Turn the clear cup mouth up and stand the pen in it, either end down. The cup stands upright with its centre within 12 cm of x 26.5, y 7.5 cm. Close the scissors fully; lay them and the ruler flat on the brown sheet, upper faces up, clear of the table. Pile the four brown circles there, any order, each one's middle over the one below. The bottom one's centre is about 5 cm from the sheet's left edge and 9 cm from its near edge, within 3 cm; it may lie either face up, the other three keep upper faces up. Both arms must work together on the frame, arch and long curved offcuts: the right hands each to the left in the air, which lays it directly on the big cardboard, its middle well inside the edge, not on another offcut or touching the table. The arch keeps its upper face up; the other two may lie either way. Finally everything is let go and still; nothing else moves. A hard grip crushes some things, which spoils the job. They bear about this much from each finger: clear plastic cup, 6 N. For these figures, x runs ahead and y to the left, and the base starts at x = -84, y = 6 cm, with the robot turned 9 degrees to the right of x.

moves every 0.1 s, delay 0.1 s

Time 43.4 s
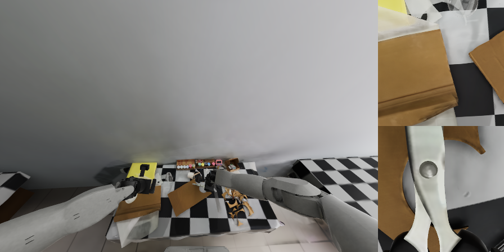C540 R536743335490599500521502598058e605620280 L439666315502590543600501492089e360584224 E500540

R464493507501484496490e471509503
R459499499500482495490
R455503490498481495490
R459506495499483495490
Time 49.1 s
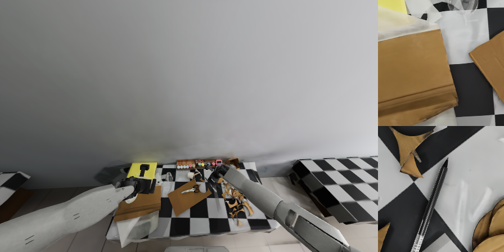C540 R551730355478595523567498574088e610637254 L439666315502590543600501492089e360584224 E500540

R526495509497518498500
R525495508496517498500
R521495507496517499500
R520498507496517499500
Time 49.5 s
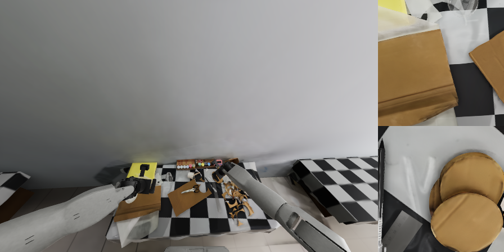C540 R563727359487596523584498555089e610638252 L439666315502590543600501492089e360584224 E500540

R519501506496517499500e515483518
R515500504496511499500e515484517
R519498513499506498500
R515501514500502498500
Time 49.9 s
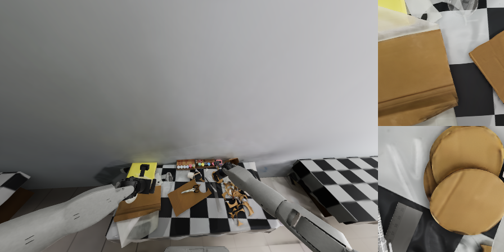C540 R568730359491598519591501541089e611636255 L439666315502590543600501492089e360584224 E500540

R506508506498500498500
R499509502
R495508501498500500500e498493513
R496505503e500491514
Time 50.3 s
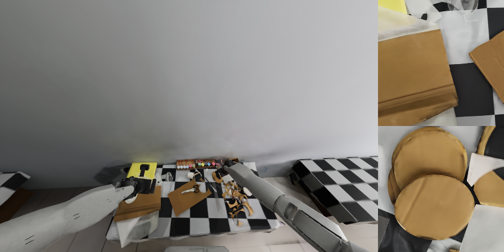C540 R569735359492598516591501541089e610634259 L439666315502590543600501492089e360584224 E500540

R503502506499500499500
R508498512
R504501508500500499500
R500501503
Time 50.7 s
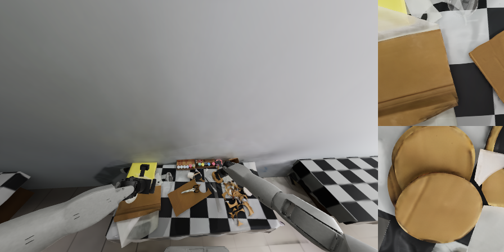C540 R571736361494599515591500540089e610633262 L439666315502590543600501492089e360584224 E500540

R497499501e500495506
R497498502e502495505
R500498502
R503494507
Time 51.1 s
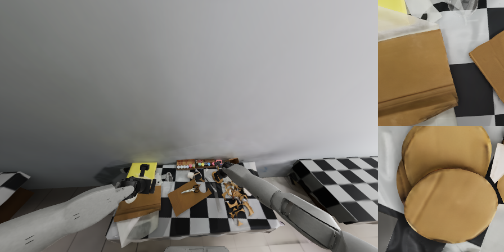C540 R568738358493599513591501541089e609632263 L439666315502590543600501492089e360584224 E500540

R502495506
R501497502
hold
hold
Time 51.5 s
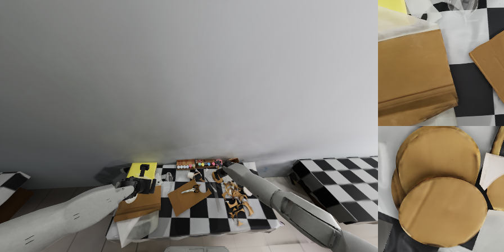C540 R569737360493599514591500541089e609632264 L439666315502590543600501492089e360584224 E500540

hold
hold
hold
R499507499
R499514498
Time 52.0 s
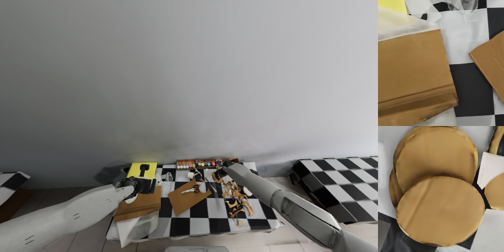C540 R570737360493599515591500541089e608632264 L439666315502590543600501492089e360584224 E500540

R499523497499501499500
R494525497
R491516499
R492512500e489497510
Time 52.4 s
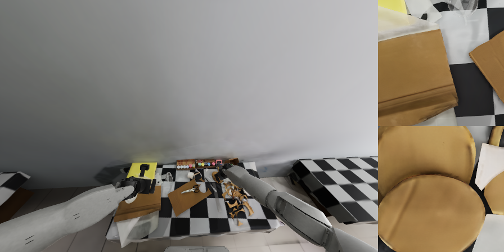C540 R571747358495599514592499540089e604633265 L439666315502590543600501492089e360584224 E500540

R495512502e490496511
R500510505
R500504505
R497504502
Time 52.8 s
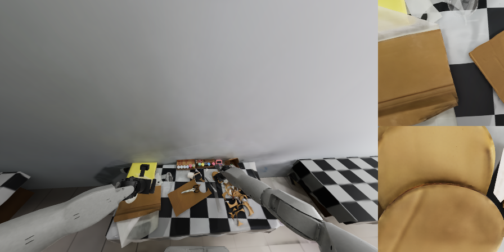C540 R571751359495599514592499540089e600633268 L439666315502590543600501492089e360584224 E500540

R495506501
R496507500
R496506500
R497506501
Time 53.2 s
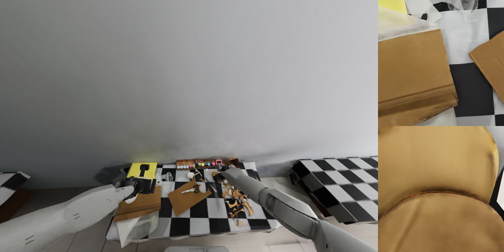C540 R570754359495599514592499540089e598633269 L439666315502590543600501492089e360584224 E500540

R497506501
R496503502
R496501503e497496505
R496499503e499496504
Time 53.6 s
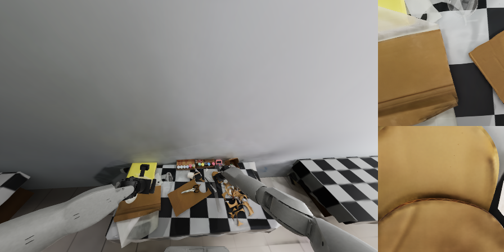C540 R570755360494599513592500540089e595634270 L438667316502590543600501492089e359584225 E500540

R497498504
R498500501
hold
R497500499
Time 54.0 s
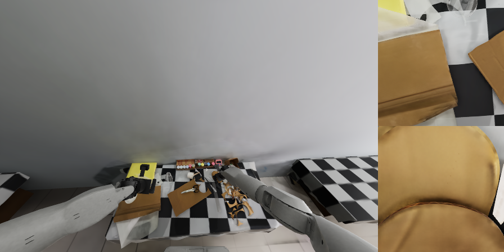C540 R569755361495599515592499540089e595633271 L438667316502590543600501492089e359584225 E500540

R497500499
R497499500
R498499500
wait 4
R499499500500500500495
R499499500500500500495
R499499500500500500495
R501499500500500500495
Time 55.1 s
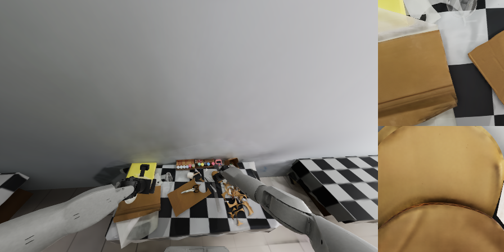C540 R569755361494599515592499540084e594633271 L438667316502590543600501492089e359584225 E500540

R501499500500500500495
R502499500500500500495
R503499500500500499495
R503499500500500499495
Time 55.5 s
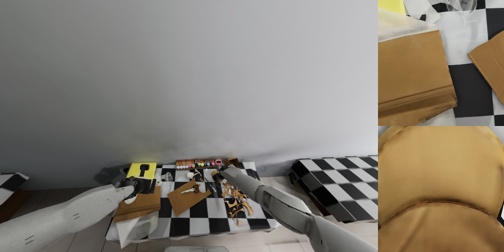C540 R568755361494599515592500540079e594633271 L438667316502590543600501492089e359584225 E500540

R503499500500500499495
R503499500500500500507
R502499500
R502499500
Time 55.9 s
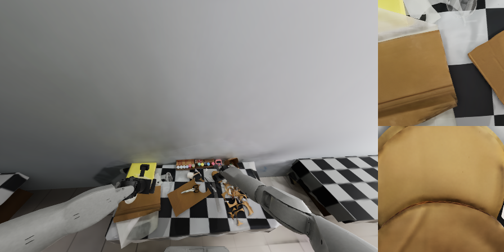C540 R568755361494599515592500540079e595633271 L438667316502590543600501492089e359584225 E500540

hold
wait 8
R500489501501500500500
R500480501503500501500
R499469498504500502500
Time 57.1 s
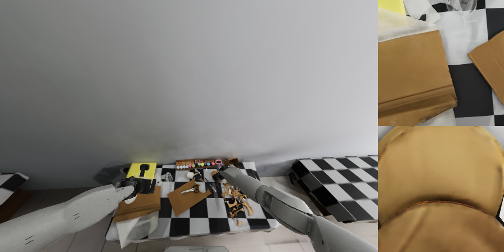C540 R567753361494598517591499541079e597633270 L438667316502590543600501492089e359584225 E500540

R501463496504500502500
R490469490504499503500
R478477486504498503500
R473485484503497502500
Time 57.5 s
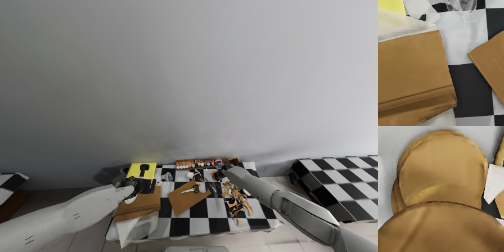C540 R566741361492597524591497540079e609632264 L438667316502590543600501492089e359584225 E500540

R464493481502496503500e505500493
R464497482502496503500e500501497
R464497485502496502500
R477495494
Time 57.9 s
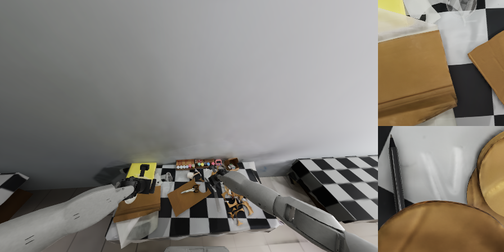C540 R553740352488596526589499545079e611633260 L438667316502590543600501492089e359584225 E500540

R474497491501498501500
R466497488501497501500
R460498484501496502500
R468499487500497502500
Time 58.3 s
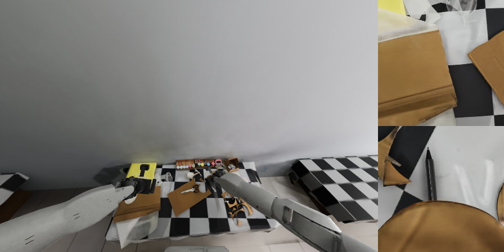C540 R542739350487595529588498547079e608635259 L438667316502590543600501492089e359584225 E500540

R470499487499497501500e492501503
R469498487499497499500e490500506
R464497486499496500500
R471493494
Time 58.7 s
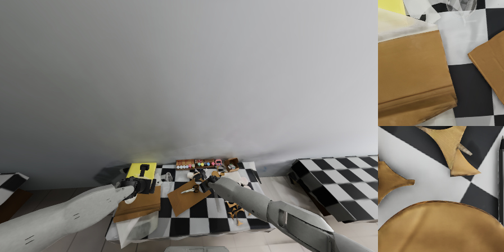C540 R532742342487595527586497551079e604637259 L438667316502590543600501492089e359584225 E500540

R468493493499497501500
R468496489498497499500
R463498485498497499500
R469497489498497501500
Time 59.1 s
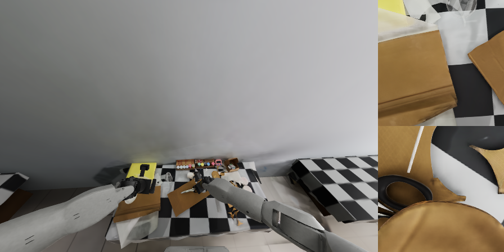C540 R520740340487595527584497554079e599639260 L438667316502590543600501492089e359584225 E500540

R468497489498497501500e486498510
R469498486497497499500e484498511
R467498486497497498500
R473493497
